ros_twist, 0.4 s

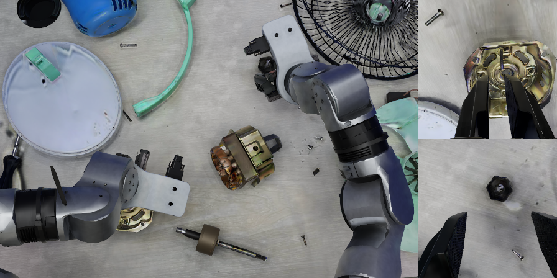R 379 -148 66, 43 15 -89, 31 -95 -1, 56. L 209 81 57, -1 -5 -100, -95 31 0, 12. Camera 134 -21 848, 19 -2 -98, -9 -100 0

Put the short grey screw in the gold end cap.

right_twist: {linear: {x: 0.000, y: 0.000, z: 0.000}, angular: {x: 0.00, y: 0.00, z: 0.00}}
right_gripper: {position: 0.055}
left_twist: {linear: {x: 0.054, y: -0.055, z: 0.000}, angular: {x: -0.19, y: 0.15, z: -0.64}}
left_gripper: {position: 0.018}
